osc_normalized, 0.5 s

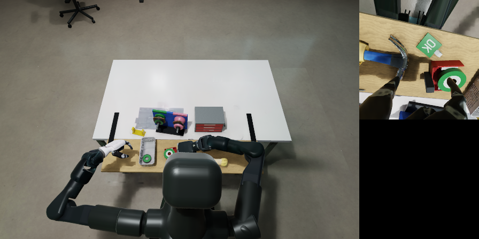R 397 23 78, 17 10 -98, -24 97 6, 77, tips 8 76 177, 7 169 187, -5 90 119, -23 94 124, -42 95 121. L 368 326 175, -14 -48 -87, 97 -24 -2, 39, tips -14 106 165, -14 169 173, 1 110 113, 22 112 112, 38 116 113. Camera -89 12 1257, 53 4 -85, 4 -100 -1

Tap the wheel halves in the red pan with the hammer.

[-0.061, -0.339, -0.020, 0.012, -0.177, 0.545, -0.80, 0.000, 0.000, 0.000, 0.000, 0.000, 0.000, 0.000, 0.000, 0.000, 0.000, 0.000, 0.000, 0.000, 0.000, 0.000, 0.000, 0.000, 0.000, 0.000, 0.000, 0.000, 0.09, 0.000, 0.000, 0.000, 0.000, 0.000, 0.000, 0.000, 0.000, 0.000, 0.000, 0.000, 0.000, 0.000, 0.000, 0.000]
